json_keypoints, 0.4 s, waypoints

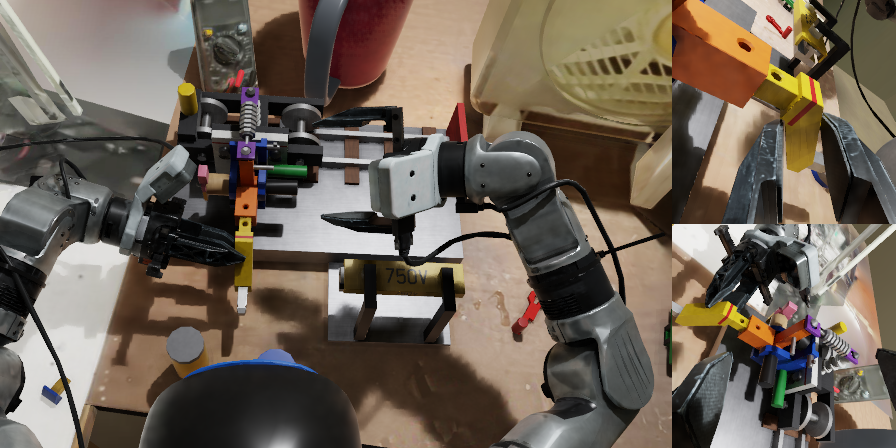R 325 -57 193, 21 90 -37, 75 10 66, 82. L 291 33 87, -20 -96 -22, -80 3 60, 17. Camera -3 -2 716, 46 -10 -88, -5 -99 9
{"right": {"points": [300.1, -165.7, 237.8, 287.0, -62.0, 159.9, 363.0, -52.1, 226.5]}, "left": {"points": [314.8, 147.5, 112.8, 276.1, 33.4, 97.9, 306.1, 32.3, 75.4]}}

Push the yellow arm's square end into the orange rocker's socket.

{"right": {"points": [300.0, -165.6, 237.8, 286.8, -62.0, 159.7, 363.2, -52.2, 226.6]}, "left": {"points": [318.1, 147.9, 112.2, 286.5, 33.4, 92.1, 302.5, 32.8, 80.2]}}
